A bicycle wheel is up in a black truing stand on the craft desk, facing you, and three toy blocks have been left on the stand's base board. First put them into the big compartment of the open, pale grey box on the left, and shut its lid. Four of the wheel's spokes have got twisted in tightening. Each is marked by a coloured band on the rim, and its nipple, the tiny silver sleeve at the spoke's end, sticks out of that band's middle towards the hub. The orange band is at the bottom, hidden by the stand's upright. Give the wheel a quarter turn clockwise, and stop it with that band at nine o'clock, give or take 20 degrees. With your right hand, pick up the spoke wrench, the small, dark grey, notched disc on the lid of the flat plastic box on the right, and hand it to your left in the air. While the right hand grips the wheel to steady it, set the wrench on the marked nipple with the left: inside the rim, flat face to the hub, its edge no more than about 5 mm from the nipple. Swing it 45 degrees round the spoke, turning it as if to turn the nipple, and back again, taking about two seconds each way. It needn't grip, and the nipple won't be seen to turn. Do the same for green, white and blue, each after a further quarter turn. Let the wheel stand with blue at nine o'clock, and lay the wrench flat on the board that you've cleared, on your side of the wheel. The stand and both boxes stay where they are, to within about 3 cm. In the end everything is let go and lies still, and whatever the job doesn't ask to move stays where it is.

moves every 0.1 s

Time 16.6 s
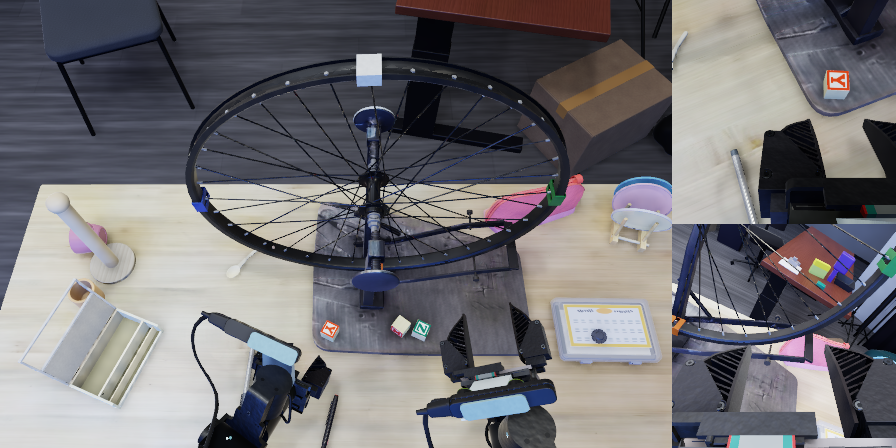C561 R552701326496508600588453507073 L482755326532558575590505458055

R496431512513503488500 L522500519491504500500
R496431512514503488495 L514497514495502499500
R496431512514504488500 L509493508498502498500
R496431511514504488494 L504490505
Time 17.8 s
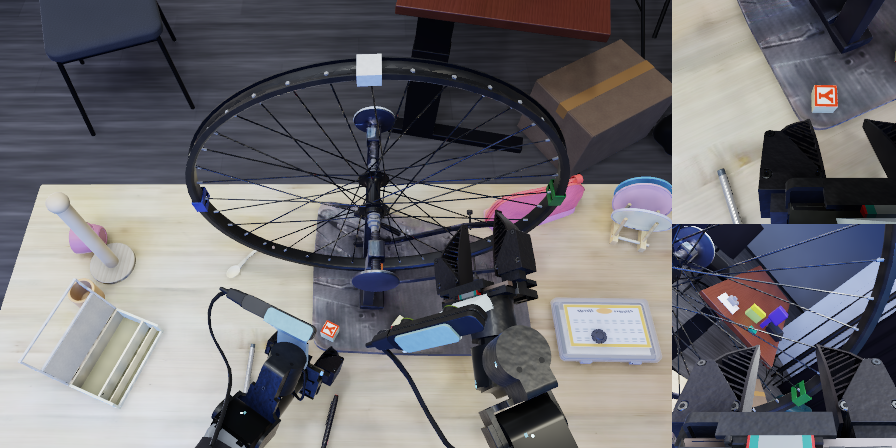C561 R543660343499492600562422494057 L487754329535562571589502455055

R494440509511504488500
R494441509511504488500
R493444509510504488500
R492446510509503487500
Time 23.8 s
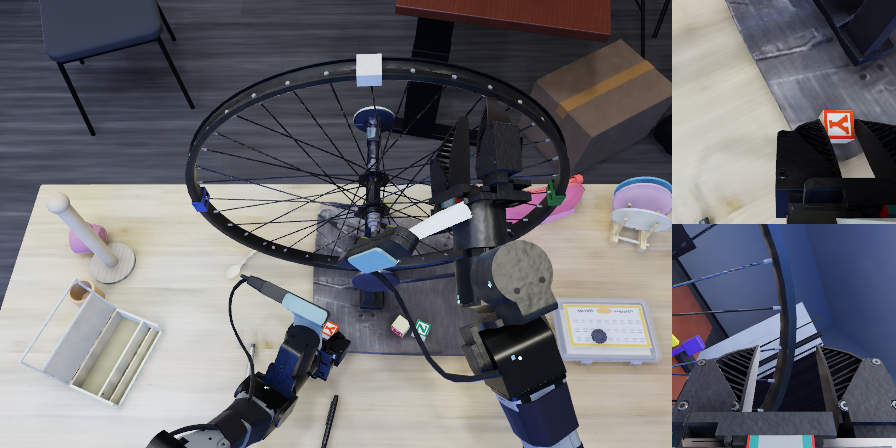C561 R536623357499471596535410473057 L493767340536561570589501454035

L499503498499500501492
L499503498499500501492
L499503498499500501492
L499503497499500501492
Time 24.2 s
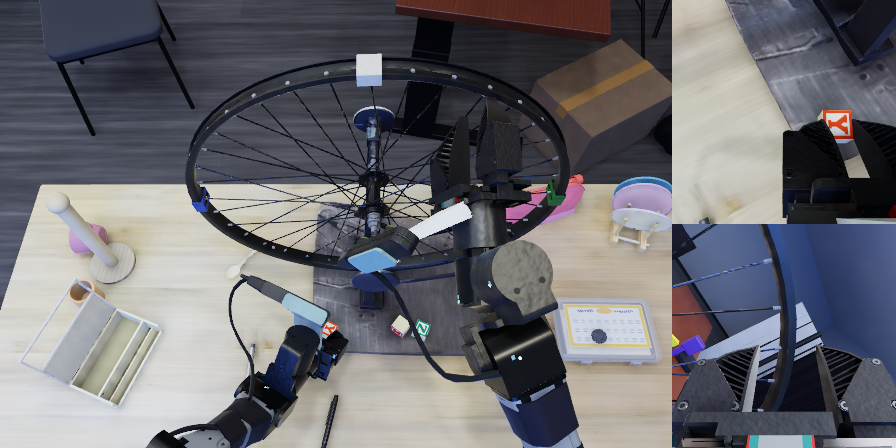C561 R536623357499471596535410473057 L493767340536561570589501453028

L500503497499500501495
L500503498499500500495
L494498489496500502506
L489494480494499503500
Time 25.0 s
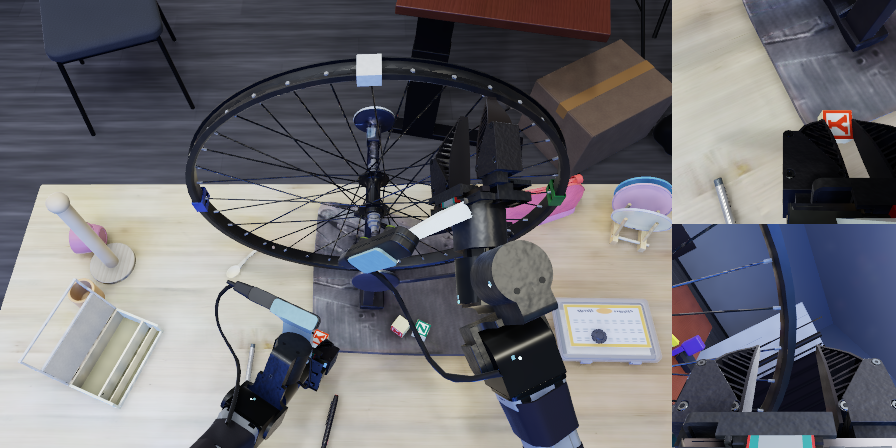C561 R536623357499471596535410473057 L488760334533565569590501456028

L468475490494478499500
L462475495496478499500
L456479498497479499500
L452482501497479499500
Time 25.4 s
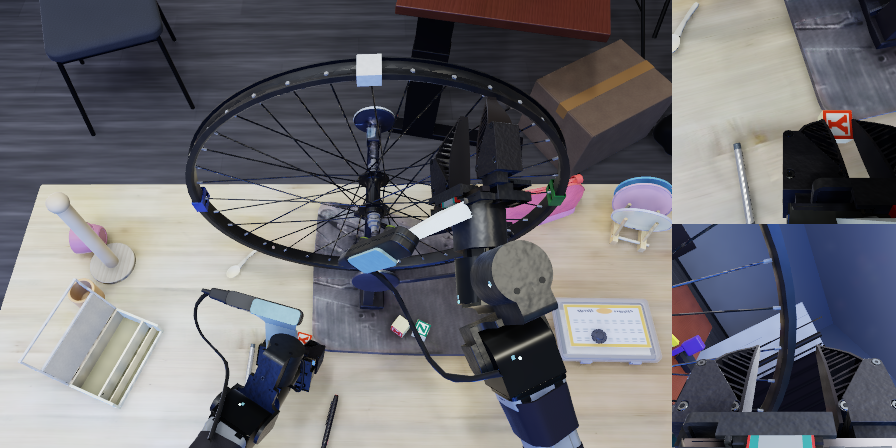C561 R536623357499471596535410473057 L478755331520568570596499473028

L450484503497480499500
L452483503498481499500
L453483503499483499500
L455483502499484499500
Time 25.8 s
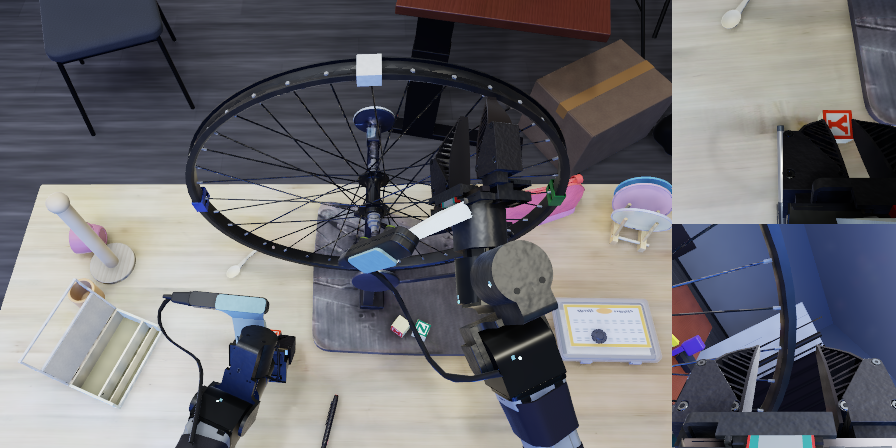C561 R536623357499471596535410473057 L463754333507571570600499491028

L456483502500485499500
L458484502500487498500
L460484502500488498500
L460484502500489499500
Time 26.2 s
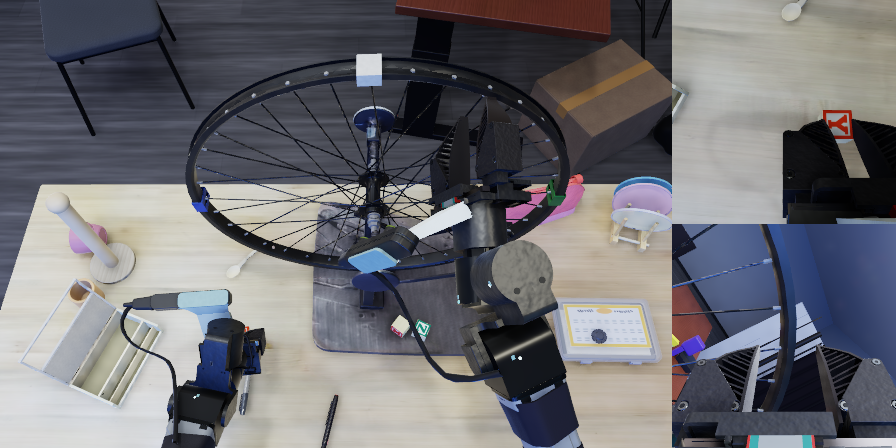C561 R536623357499471596535410473057 L448753335496573569600498508028

L461483502500490499500
L461484502500491500500
L461486501499491500500
L461488501498491500500
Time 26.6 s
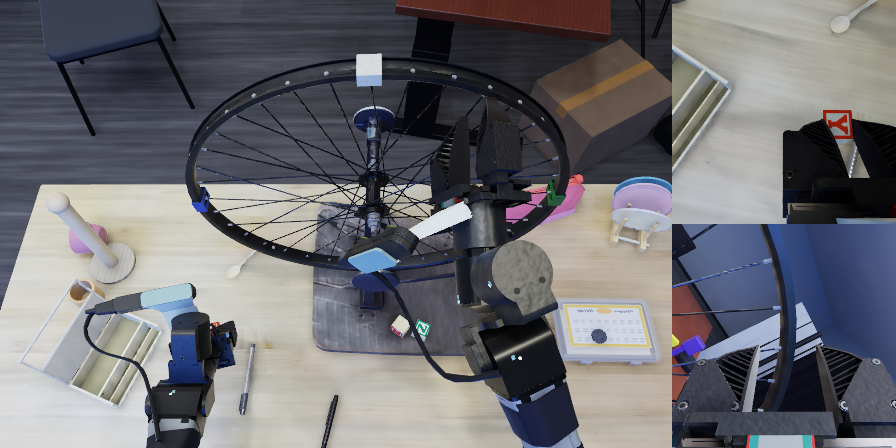C561 R536623357499471596535410473057 L434750336487573568598498521028

L461491501498491500500
L461492501497491500500
L460492500497490500500
L460491501498490500500
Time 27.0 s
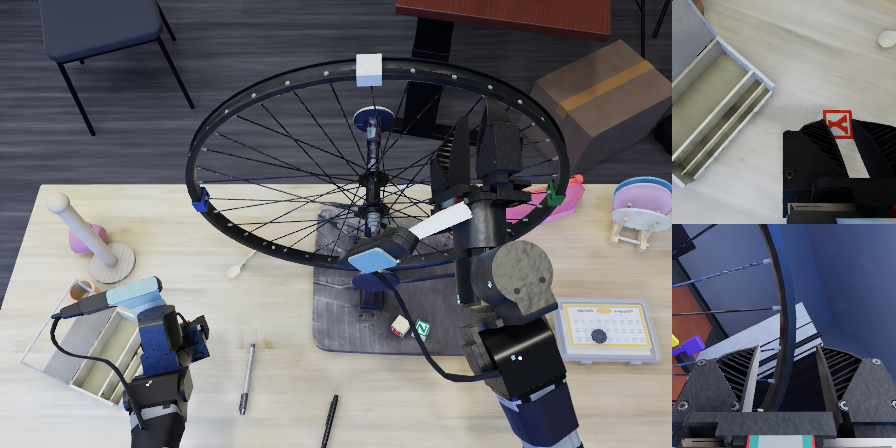C561 R536623357499471596535410473057 L420750337479575563594498533028

L459491500498489500500
L459492499498489499500
L459493499498488499500
L459493499498487499500
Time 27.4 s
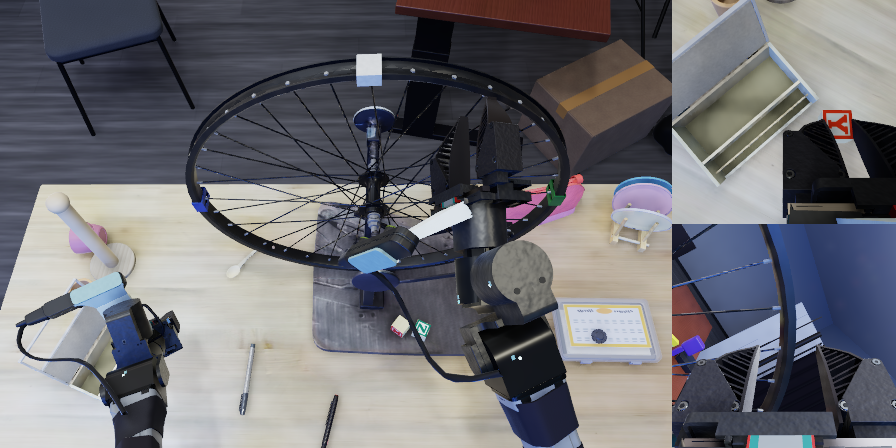C561 R536623357499471596535410473057 L405750337471576558589499546028

L459495499498485500500
L460496499498484500500
L469496498498486500500
L471497498499485500500
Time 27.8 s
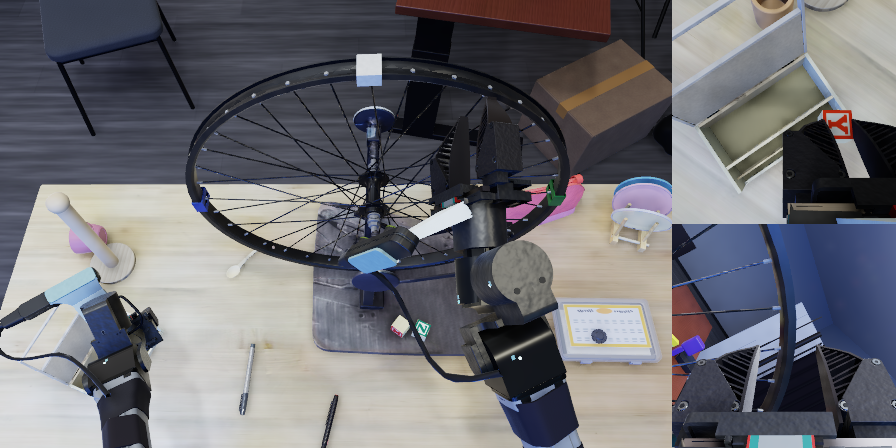C561 R536623357499471596535410473057 L395751338465578552583500556028

L473497497499484500500
L473498497499484500500
L475497497499484501500
L479495497500487501500
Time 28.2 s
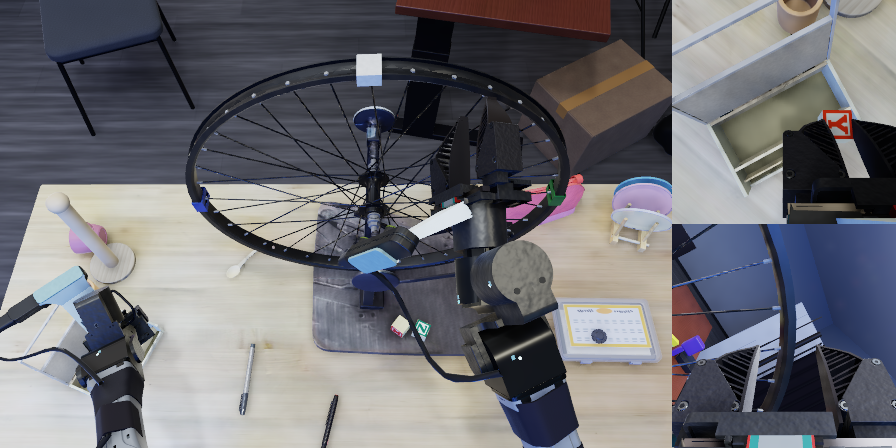C561 R536623357499471596535410473057 L390753338461579547577500564028

L484496498500488501500
L486498498499489501500
L488499499499490501500
L489499500499490501500
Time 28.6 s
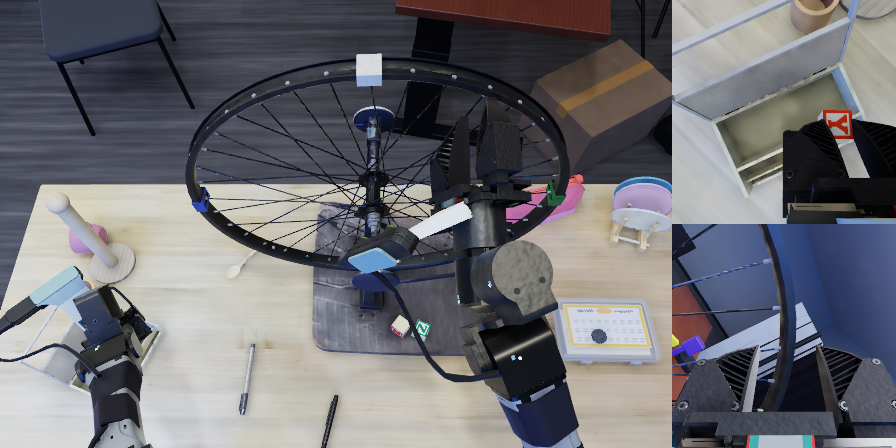C561 R536623357499471596535410473057 L387756338459581543573501568028

L490499501499491501500
L491497502500492501500
L493494501500493501500
L494492501501494502500
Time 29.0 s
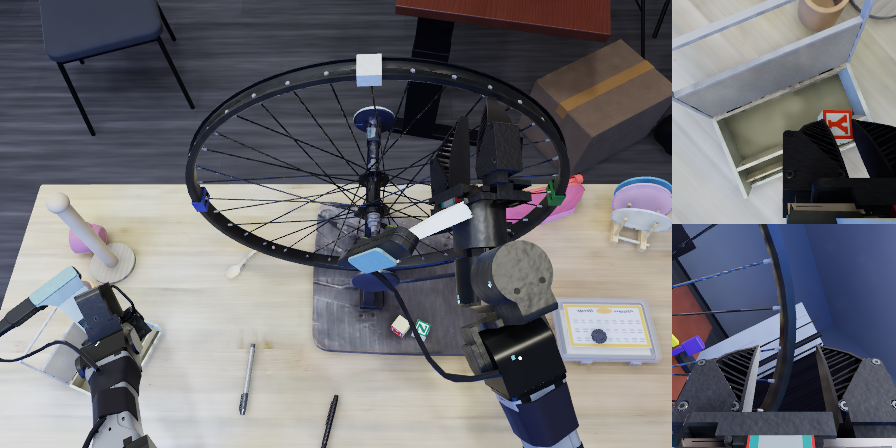C561 R536623357499471596535410473057 L386757338458581540570501571028

L494491501501495502500
L494492500501495502500
L494492500501495502500
L495493500500496502500
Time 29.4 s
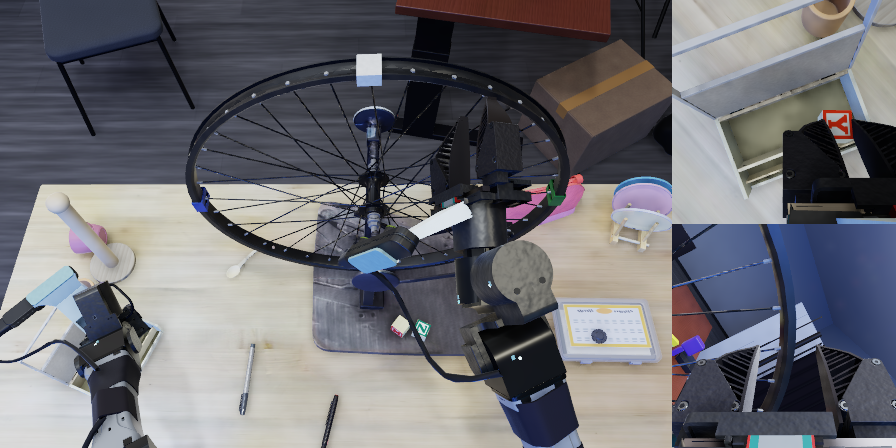C561 R536623357499471596535410473057 L385756338456580540568501573028

L498496500
hold
L503503497
L502504497
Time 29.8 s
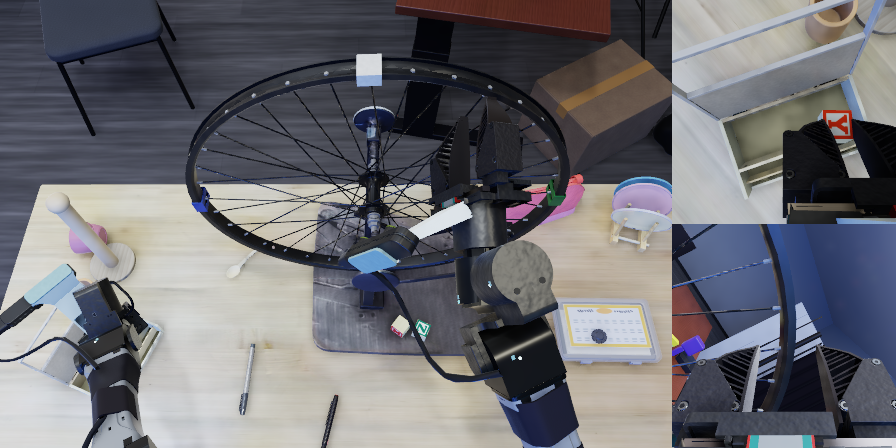C561 R536623357499471596535410473057 L384755338454580539567502575028

L501502498
L501502499
hold
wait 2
L497506506501501500500
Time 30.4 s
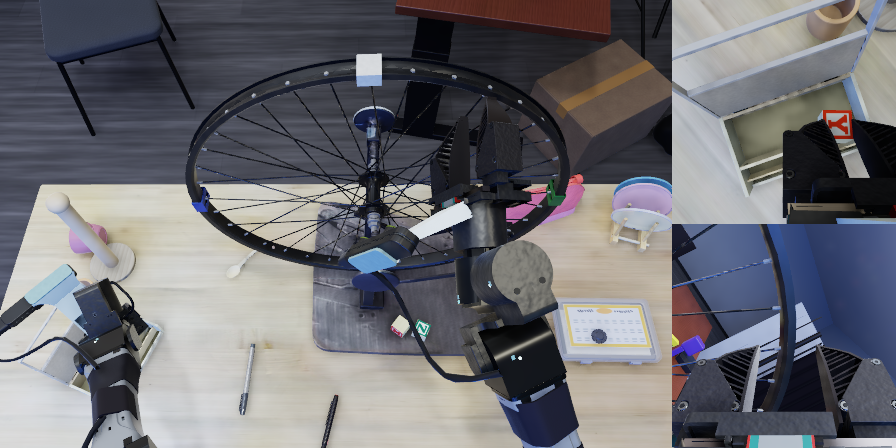C561 R536623357499471596535410473057 L384755338454580538566502575028

L494512511502501501500
L493517513
L492516514504501501500
L493515512504501502500
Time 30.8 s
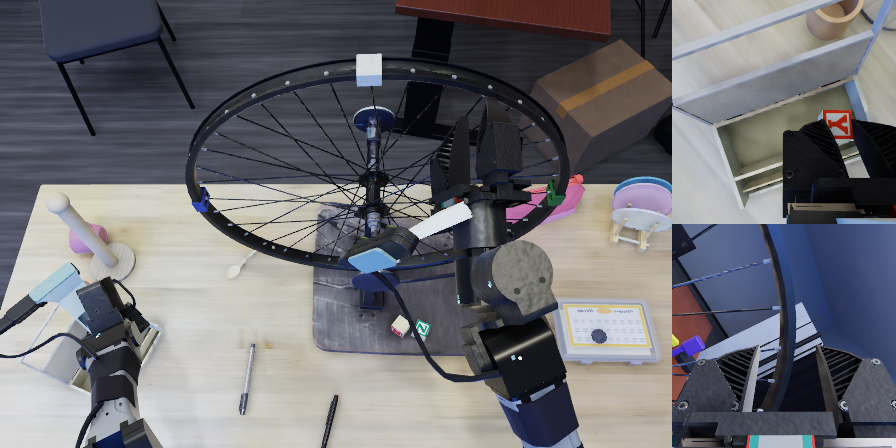C561 R536623357499471596535410473057 L383760340455581537566503575028

L494516509504501501500
L497519505
L498520503501501500500
L499514503
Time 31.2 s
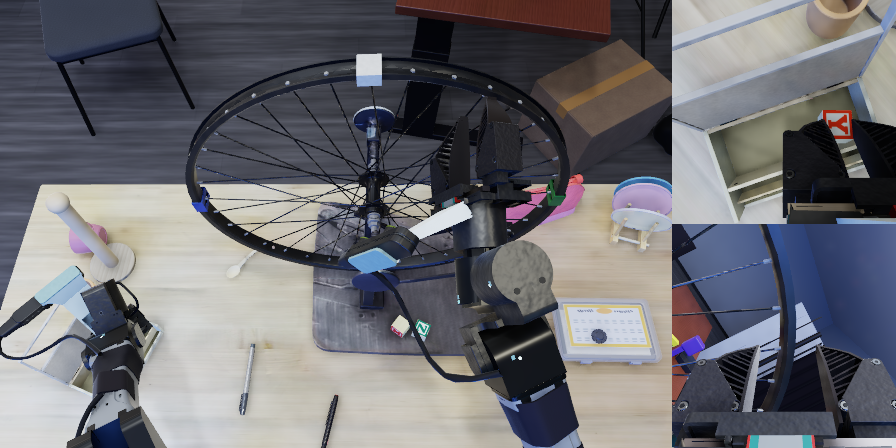C561 R536623357499471596535410473057 L383766341455581537567503575028

L498508504
L498503503503501501514
L499502503503501501508
L499503502503501501500
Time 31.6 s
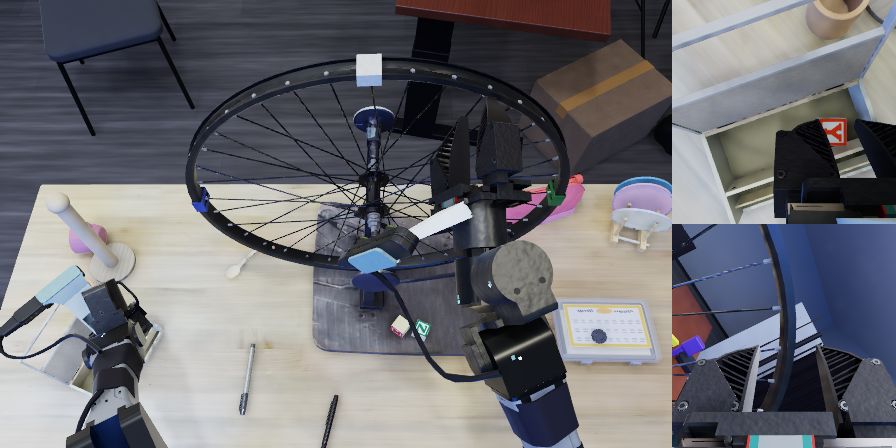C561 R536623357499471596535410473057 L382766341455581537566503575038

L500503501
L500503501
hold
L499498502
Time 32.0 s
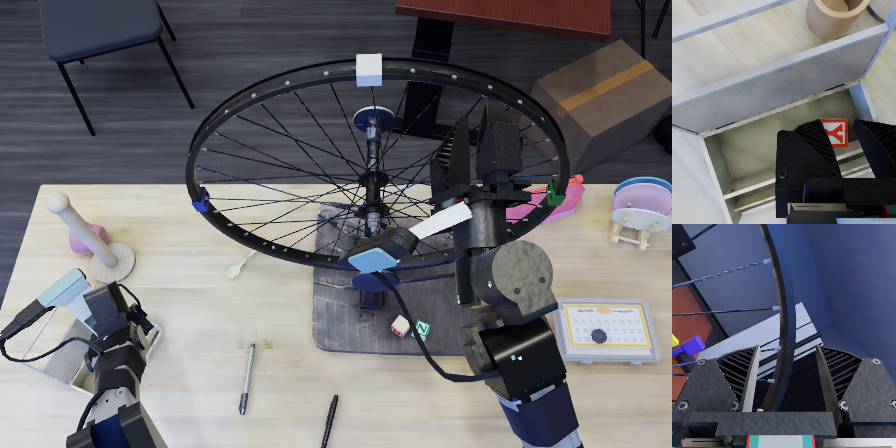C561 R536623357499471596535410473057 L382767342454580538567502575037

L503491496499501499500
L507484489496501497500
L509472491497503498500
L510458495499505499500
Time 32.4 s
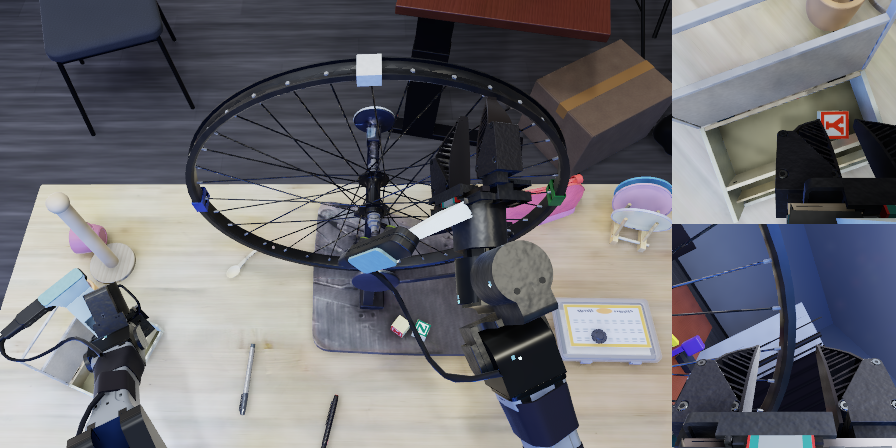C561 R536623357499471596535410473057 L384766340456582537568503574037

L511449500504512501500
L515450501506518502500
L526462496506521501500
L535472494504522501500
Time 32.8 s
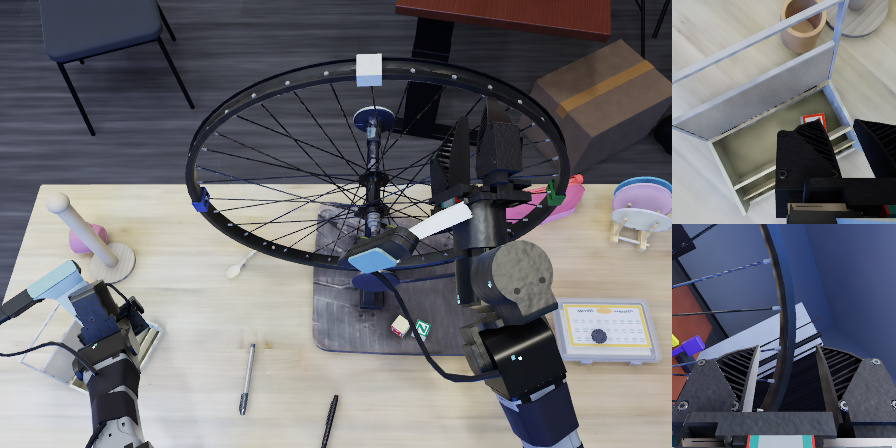C561 R536623357499471596535410473057 L387751341460576550578499563037

L545486491502521499500
L550493492501520499500
L554497494501519498500
L555497495501518499500
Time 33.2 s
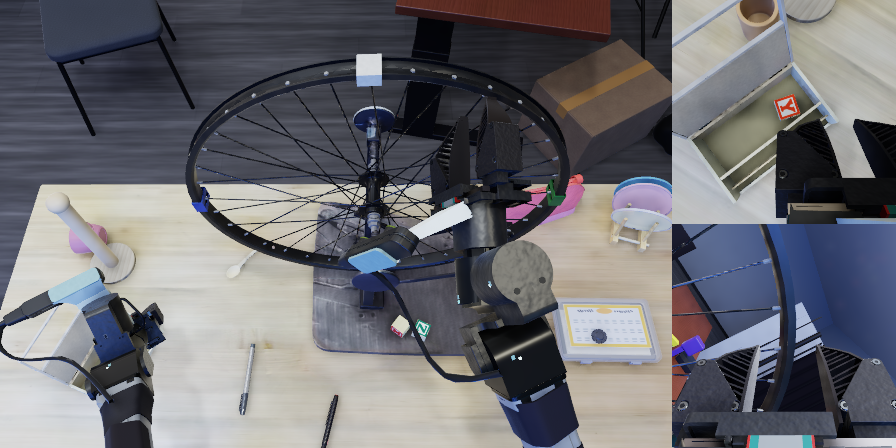C561 R536623357499471596535410473057 L400749340469574559587498548037

L553496494502516499504
L551496494502515499500
L549496494502514499500
L548497495502513499500
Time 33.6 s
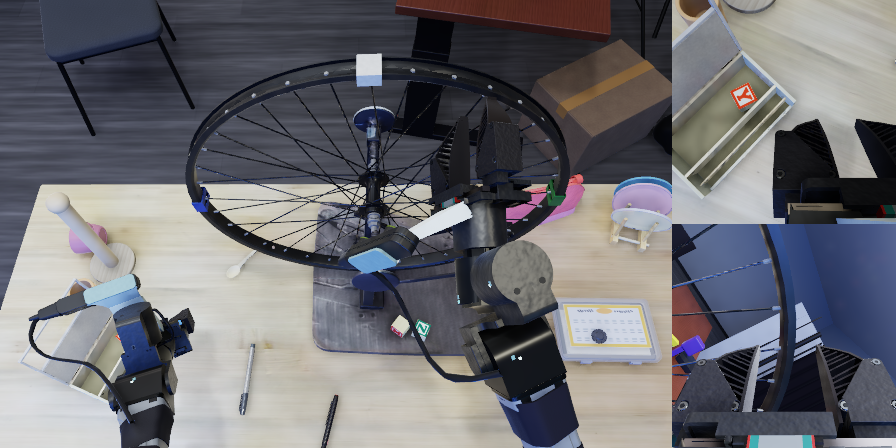C561 R536623357499471596535410473057 L415748339479572566594497534040

L548498494502512499500
L548498493502511499500
L546496494503510498500
L543495494504508498500
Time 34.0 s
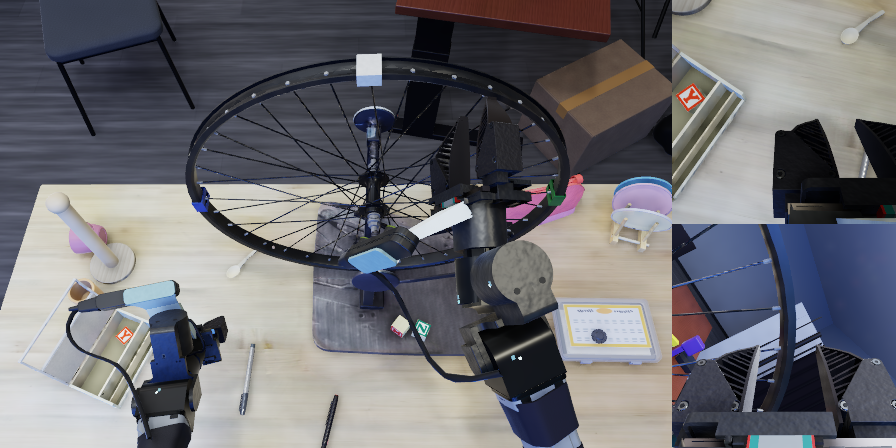C561 R536623357499471596535410473057 L432749337491571570598496517040

L540496494504507499500
L540495494504507499500
L539493496505506499500
L538491497506506499500
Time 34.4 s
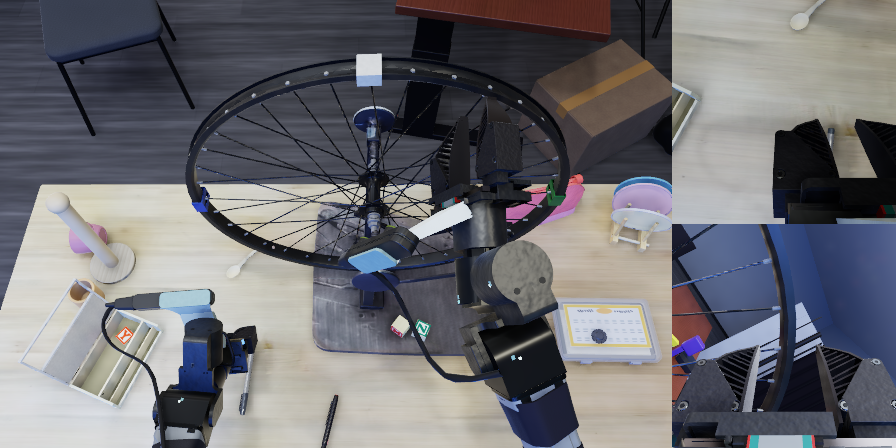C561 R536623357499471596535410473057 L447750335501570571600495504040

L538490497507506499505
L538490497507506499505
L538489498508506498500
L538488498508506498500
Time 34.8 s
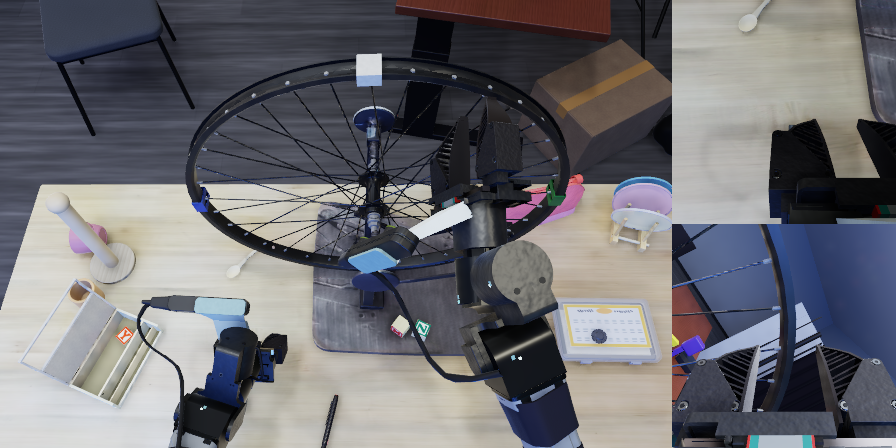C561 R536623357499471596535410473056 L462750332510568572599496490044

L539488499508506498500
L540487499508506497500
L540489499508507497500
L540492499507507497500
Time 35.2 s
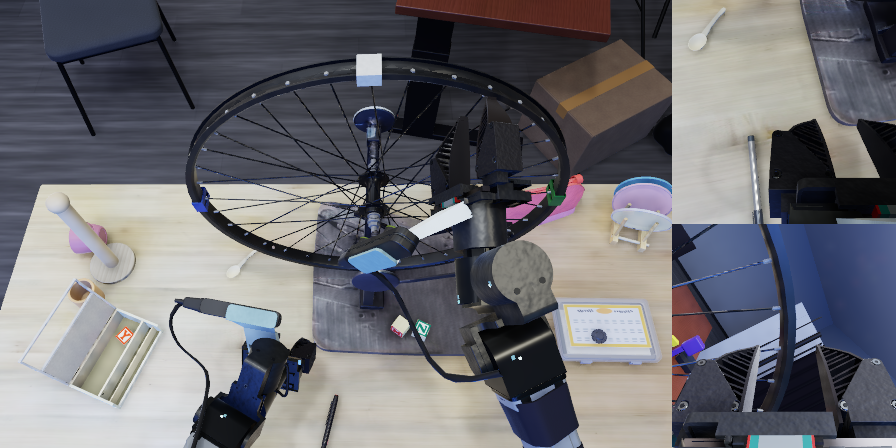C561 R536623357499471596535410473056 L476748330521563574597495477044

L526495501505503498500
L527495502505504498500
L530494502506505498500
L525494502505504498500
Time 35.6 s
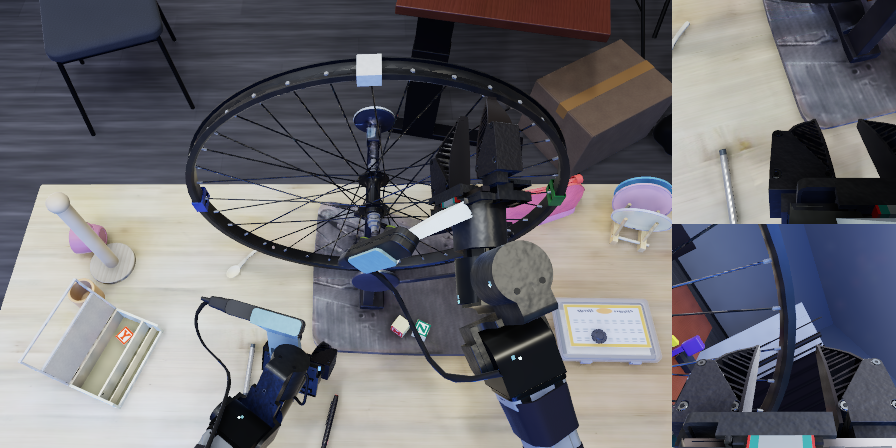C561 R536623357499471596535410473056 L486748329528561574594496467044

L530494501506506497500
L534492502507507497500
L528493502506506498500
L533495501506508498500
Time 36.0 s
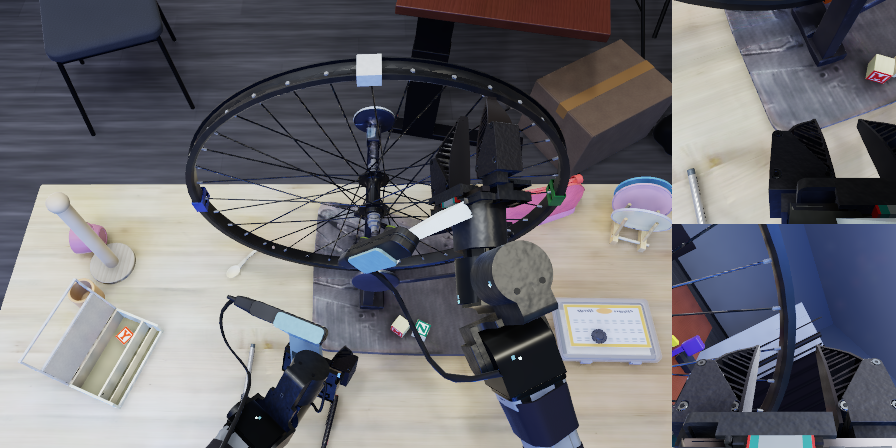C561 R536623357499471596535410473056 L496749327536559573591495459044

L536492503507510498500
L530492504507508498500
L536492504508512498500
L541489506509514496500
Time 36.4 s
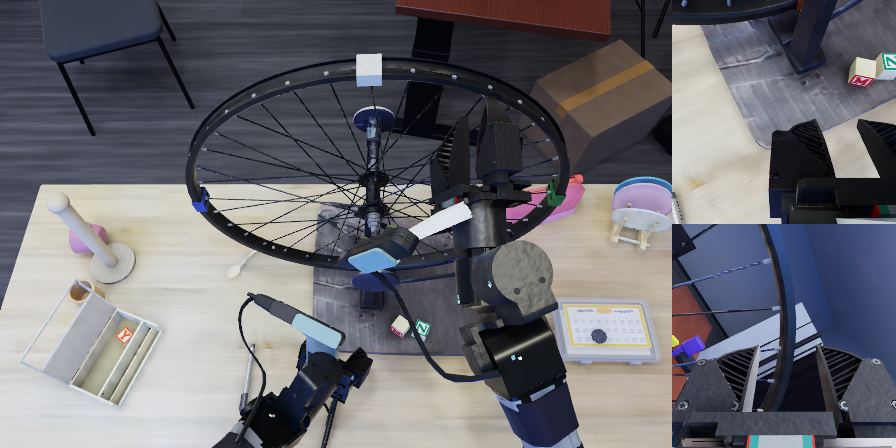C561 R536623357499471596535410473056 L504751328541557571587497451044

L537490504508513497500
L537491505508514497500
L535489507508513496500
L535491508508513496500
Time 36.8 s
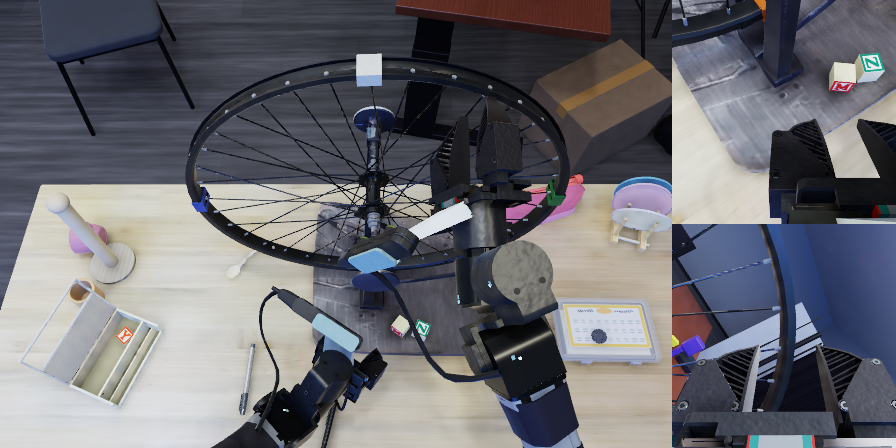C561 R536623357499471596535410473056 L511755328549555568581500442044

L531489507507511496500
L526486508506509496500
L522485509506507496500
L519486510505506496500
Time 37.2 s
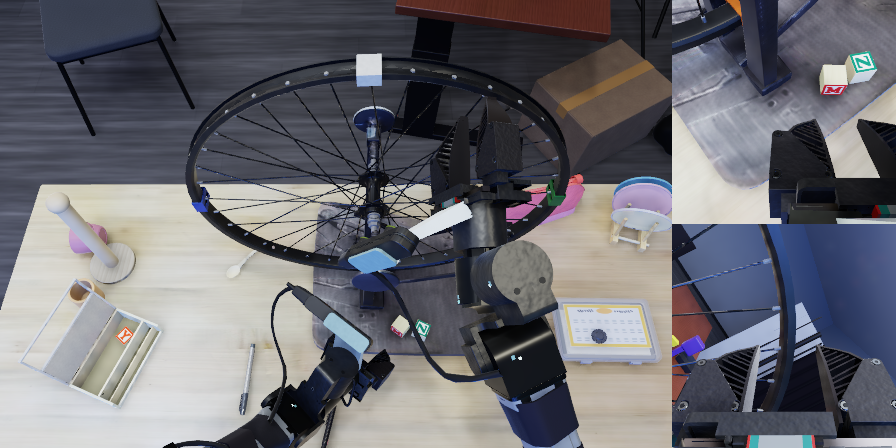C561 R536623357499471596535410473056 L515758329553554565577501436044

L517488510504505496500
L516488510504504496500
L514488512504503497500
L513488512504503497500
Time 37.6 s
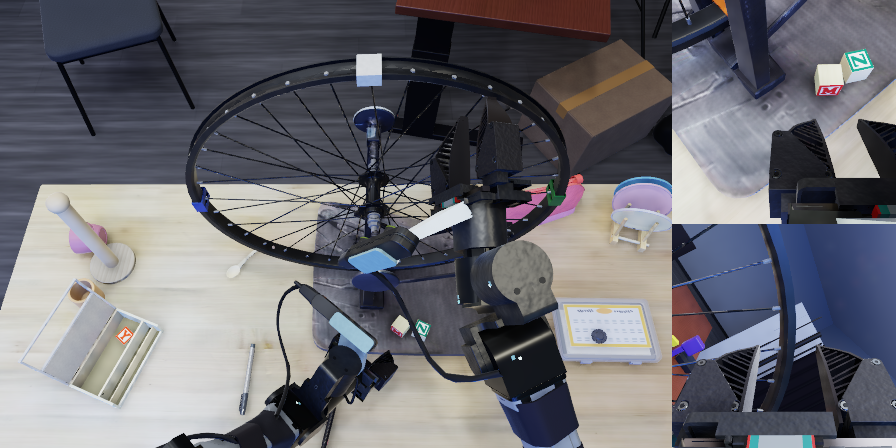C561 R536623357499471596535410473056 L517760329555555563575502434044

L512486512504502497500
L511484510504502496500
L510483509504502496500
L509483509504501496500
